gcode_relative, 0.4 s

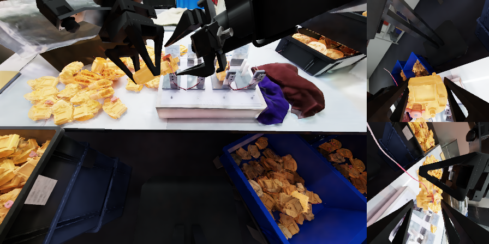R 459 41 790, 15 84 -52, 47 40 79, 55. L 422 104 779, -62 -29 -73, 33 75 -57, 67. Base. Camera 219 27 935, 50 0 -86, 0 -100 0

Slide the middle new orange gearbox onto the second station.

T1 G91 G1 X0.9 Y16.3 Z-9.4 A0.1 B0.7 C0.1 S56.4
T2 G91 G1 X0.0 Y0.0 Z0.0 A0.0 B0.0 C0.0 S48.2
